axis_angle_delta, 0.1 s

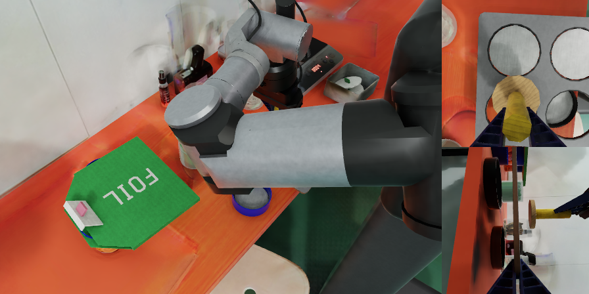R 149 -170 48, 77 64 0, 1 0 100, 6. L 303 -60 144, 0 -34 -94, -100 0 0, 23. Camera 42 528 772, 38 -51 -77, -80 -59 0

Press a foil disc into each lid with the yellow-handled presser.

right position: 0.2 -0.1 -1.7; rotation: -0.21 -0.96 -0.18 0.8; gripper: 0.0
left position: 0.0 0.0 0.0; rotation: -0.46 -0.24 -0.85 0.1; gripper: 0.3
